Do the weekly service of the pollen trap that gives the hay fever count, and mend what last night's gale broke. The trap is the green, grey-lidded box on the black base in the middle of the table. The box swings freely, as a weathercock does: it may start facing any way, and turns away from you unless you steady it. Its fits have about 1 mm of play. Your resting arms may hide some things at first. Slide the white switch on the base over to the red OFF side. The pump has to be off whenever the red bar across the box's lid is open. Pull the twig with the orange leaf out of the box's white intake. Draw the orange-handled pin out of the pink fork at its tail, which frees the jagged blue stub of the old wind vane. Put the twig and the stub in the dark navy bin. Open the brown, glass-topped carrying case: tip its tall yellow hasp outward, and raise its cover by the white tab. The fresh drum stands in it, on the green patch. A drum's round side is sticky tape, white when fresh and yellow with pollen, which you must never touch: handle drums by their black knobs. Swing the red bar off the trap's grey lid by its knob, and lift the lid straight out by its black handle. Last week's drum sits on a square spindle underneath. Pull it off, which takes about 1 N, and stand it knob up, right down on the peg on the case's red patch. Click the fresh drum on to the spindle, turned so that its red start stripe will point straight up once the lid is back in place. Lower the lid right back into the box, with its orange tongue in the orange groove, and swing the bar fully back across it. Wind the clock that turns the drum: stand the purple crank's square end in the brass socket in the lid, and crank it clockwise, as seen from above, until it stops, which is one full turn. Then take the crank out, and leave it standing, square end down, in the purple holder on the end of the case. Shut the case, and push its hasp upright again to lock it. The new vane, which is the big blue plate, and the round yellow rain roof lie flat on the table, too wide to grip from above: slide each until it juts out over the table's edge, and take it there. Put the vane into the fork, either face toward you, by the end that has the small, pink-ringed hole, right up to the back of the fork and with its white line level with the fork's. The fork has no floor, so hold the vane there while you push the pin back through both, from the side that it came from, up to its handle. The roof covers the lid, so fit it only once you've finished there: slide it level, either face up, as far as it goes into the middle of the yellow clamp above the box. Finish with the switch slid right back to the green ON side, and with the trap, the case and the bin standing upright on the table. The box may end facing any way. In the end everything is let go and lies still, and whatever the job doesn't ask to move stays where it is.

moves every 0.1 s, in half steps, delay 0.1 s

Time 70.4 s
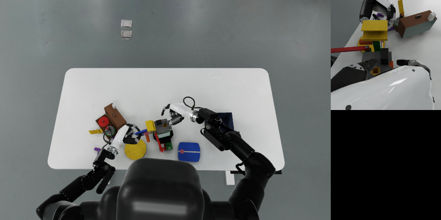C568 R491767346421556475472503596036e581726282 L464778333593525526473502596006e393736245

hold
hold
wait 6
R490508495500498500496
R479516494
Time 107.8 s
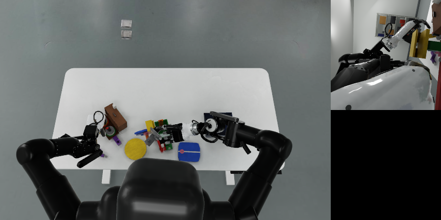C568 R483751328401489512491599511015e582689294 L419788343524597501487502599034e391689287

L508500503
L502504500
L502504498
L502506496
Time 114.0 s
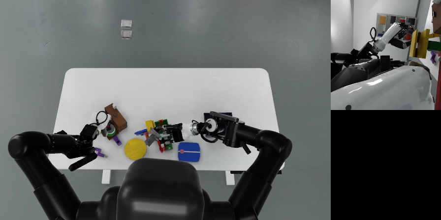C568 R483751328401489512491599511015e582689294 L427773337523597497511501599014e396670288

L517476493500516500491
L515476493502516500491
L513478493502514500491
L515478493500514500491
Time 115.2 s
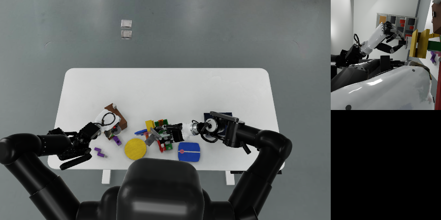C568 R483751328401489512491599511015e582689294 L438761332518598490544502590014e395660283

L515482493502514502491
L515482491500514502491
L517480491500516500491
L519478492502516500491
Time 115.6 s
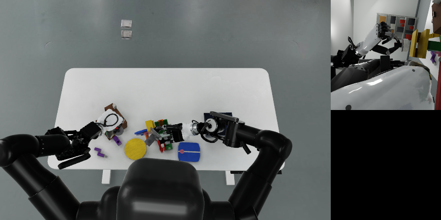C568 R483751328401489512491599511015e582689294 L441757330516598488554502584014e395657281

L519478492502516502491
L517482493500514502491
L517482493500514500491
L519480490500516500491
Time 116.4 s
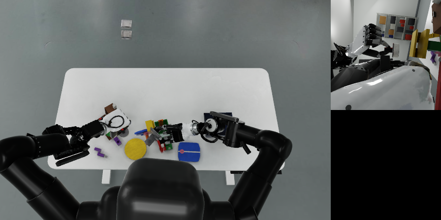C568 R483751328401489512491599511015e582689294 L449750326511598485571502570014e396652278

L521480492502516500491
L522478494502516502491
L521480490500516502491
L518482495502514500491
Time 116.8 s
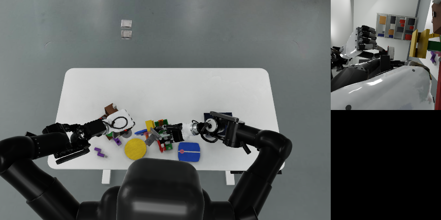C568 R483751328401489512491599511015e582689294 L453746323508598484579503562014e397650277

L518484495502514500491
L521482492502516502491
L521480492502518502491
L521480492500518502491
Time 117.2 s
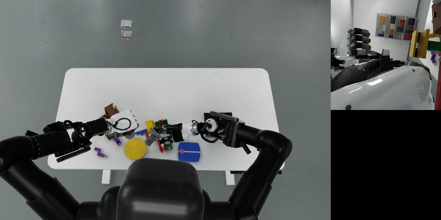C568 R483751328401489512491599511015e582689294 L457743321506599484585503552014e399648276

L518484495500514502491
L520484494502514500491
L521484492502516500491
L521484492500516502491
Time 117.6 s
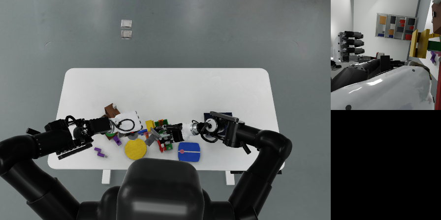C568 R483751328401489512491599511015e582689294 L461740319503599484591504542014e400646276

L521484492500518502491
L520486494502514502491
L520488494502514500491
L523488490500516500491
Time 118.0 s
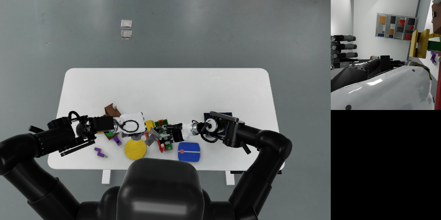C568 R483751328401489512491599511015e582689294 L465737318501599484595505532014e402645276

L523488492500516502491
L521490492502516502491
L519492492502514502491
L512494495500508500491
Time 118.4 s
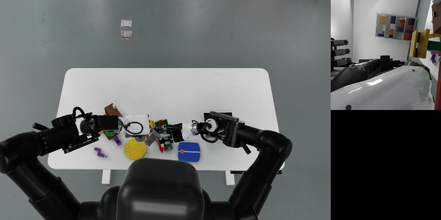C568 R483751328401489512491599511015e582689294 L470735316498599484598505521014e405644277

L512496497500508500491
L514496497500510500491
L516498495500510502491
L514498495500508502491
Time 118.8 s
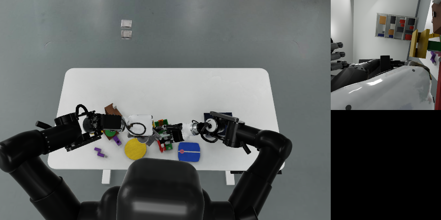C568 R483751328401489512491599511015e582689294 L472734315496599484599506515014e407644278

L512498495500508500491e500506506
L512498497500508500491e499506506
L508500495500506500491
L508500495500506500491
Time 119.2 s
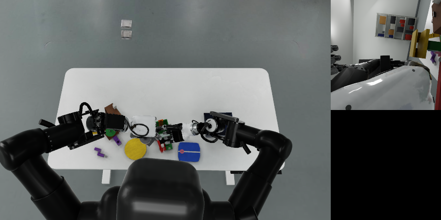C568 R483751328401489512491599511015e582689294 L475733314495599485599506509014e408644279

L508500495
L508498497500504500491
L508498497500506500491
L506502500
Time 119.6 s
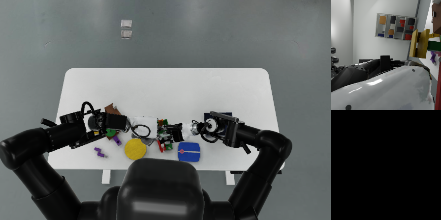C568 R483751328401489512491599511015e582689294 L476733313494599485600507505014e409644280

L504504500
L504506500500502500491
L504506500
L504506500500504500491
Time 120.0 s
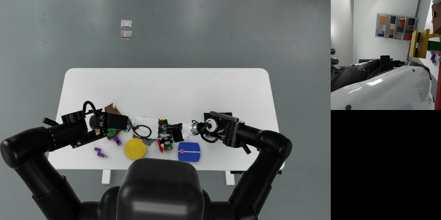C568 R483751328401489512491599511015e582689294 L477734313494599485600507504014e409645281

L504504500
L504506498
L504506498500502500491
L504506498
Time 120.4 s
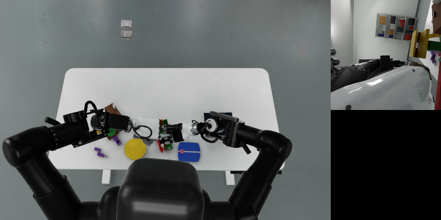C568 R483751328401489512491599511015e582689294 L478735313493599486600507502014e410645281

L504506498500504500491
L504504500
hold
hold
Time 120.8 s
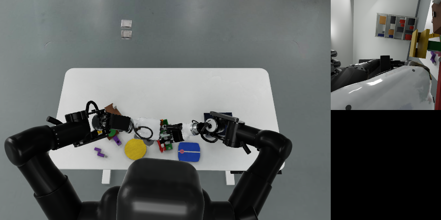C568 R483751328401489512491599511015e582689294 L478736312493599486600507500014e411646282

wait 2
L500508500502500504491
L500514502505502508491
L500512498502502506491
L500512500502502506491
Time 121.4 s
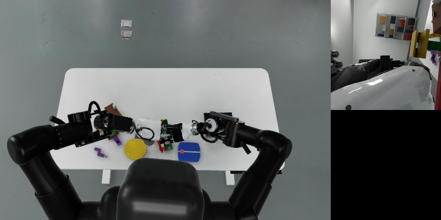C568 R483751328401489512491599511015e582689294 L478737313490599488600510500014e413646283

L498514500505502508491
L500514500505502508491
L500508498
L498506500
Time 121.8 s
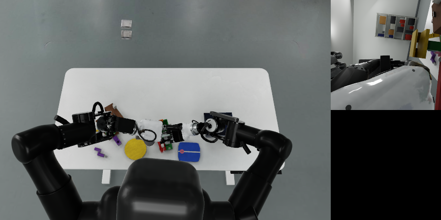C568 R483751328401489512491599511015e582689294 L479740313486599490599514499014e415646284

L496508500
L498510500
L498508500
L498508500
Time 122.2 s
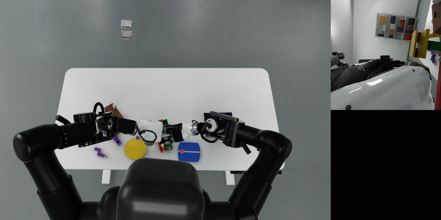C568 R483751328401489512491599511015e582689294 L479741313486599491599514499014e415646284

L498508502
L498508502
L496508500502498502491
L496508500
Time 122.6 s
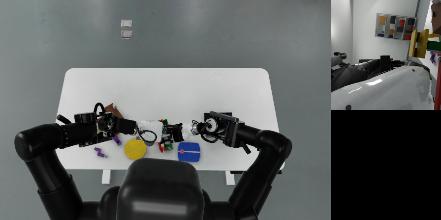C568 R483751328401490512491599511015e582689294 L478742313486599491599514499014e416647285

L498506500
L498506500
L498508500
L498508500
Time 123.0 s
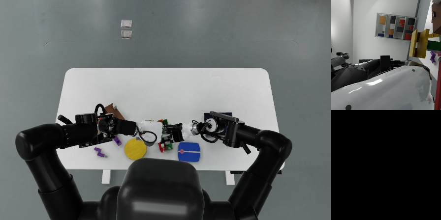C568 R483751328401489512491599511015e582689294 L478743313485599492599515500014e416647285

L498506500
L498506500502500500491
L498506500
L498506500
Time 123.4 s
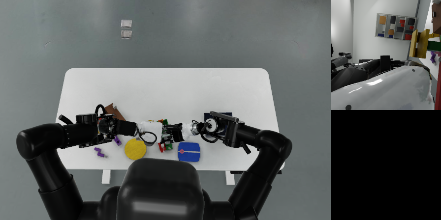C568 R483751328401489512491599511015e582689294 L478744313485599493599515500014e416647286

L498506500
L498506500
L496504500
L496504500
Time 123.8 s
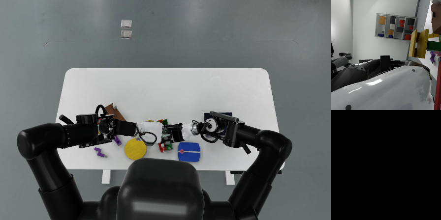C568 R483751328401490512491599511015e582689294 L478745313486599493599514500014e416648286

L496504500
L496504500
L496502500
L496502500
L496502500
L496502500
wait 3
L498502500500500500514
L498502498500500500513
L500502498500500500506
L502498498
hold
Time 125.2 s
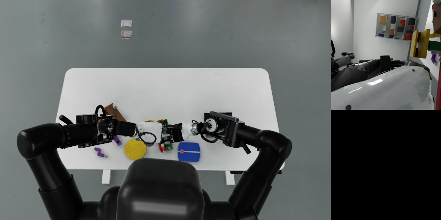C568 R483751328401489512490599511015e582689294 L478745314486599493599515500018e416648286

hold
L500488498
L498476496
L500472498
L504470504500498498500
L509468507500496496500
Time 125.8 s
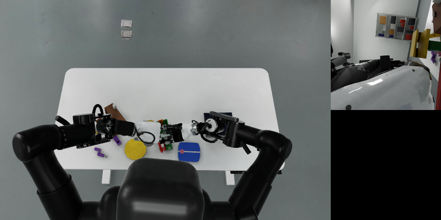C568 R483751328401489512490599511015e582689294 L476742313485598492599515500018e415646284

L511466513502494496500
L509470513502494498500
L512474519502492496500
L512478525500490496500
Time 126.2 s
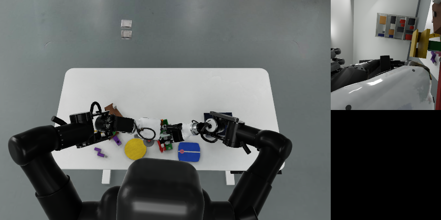C568 R483751328401489512491599511015e582689294 L477737315486599490599514505018e414644282

L512480525500490496500
L512480525500490496500
L512480525500488496500
L512484519502492498500
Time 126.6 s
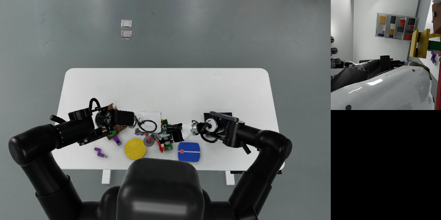C568 R483751328401489512491599511015e582689294 L479734320489599488598512513018e414644282

L506492520502492498496
L502496524500488498500
L498500528498486498500
L498504528498486498500
